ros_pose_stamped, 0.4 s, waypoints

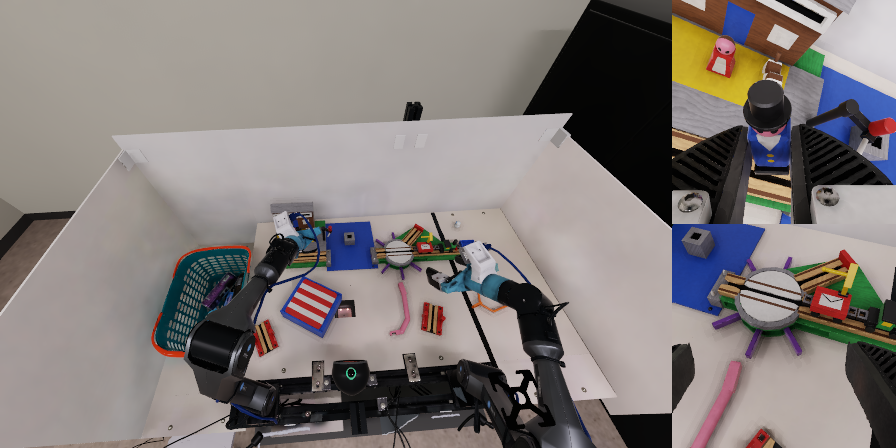R 270 -256 209, 72 25 -65, 33 -94 0, 89. L 445 165 147, 69 -13 -71, 21 -91 37, 21. Camera -68 77 866, 62 -3 -79, -7 -100 -1
right_pose: {position: {x: 0.2696, y: -0.2559, z: 0.2094}, orientation: {x: -0.894, y: -0.152, z: -0.415, w: 0.072}}
right_gripper: {position: 0.0893}
left_pose: {position: {x: 0.4452, y: 0.1646, z: 0.1470}, orientation: {x: 0.910, y: 0.168, z: 0.354, w: 0.137}}
left_gripper: {position: 0.0209}

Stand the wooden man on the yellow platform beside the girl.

right_pose: {position: {x: 0.2690, y: -0.2553, z: 0.2089}, orientation: {x: -0.895, y: -0.152, z: -0.414, w: 0.072}}
right_gripper: {position: 0.0901}
left_pose: {position: {x: 0.4885, y: 0.2118, z: 0.1570}, orientation: {x: 0.895, y: 0.084, z: 0.433, w: 0.075}}
left_gripper: {position: 0.0055}
